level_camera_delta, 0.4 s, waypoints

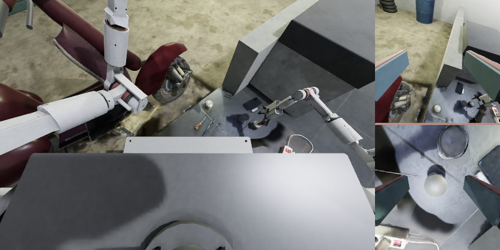R 499 820 370, -9 99 5, 24 -3 97, 77. L 59 181 604, 57 44 70, 81 -18 -55, 78. Base. Camera 947, 0 93 37, 100 0 0

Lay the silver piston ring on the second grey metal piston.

R543455437500539508501 L500501500500500500500 B500500500
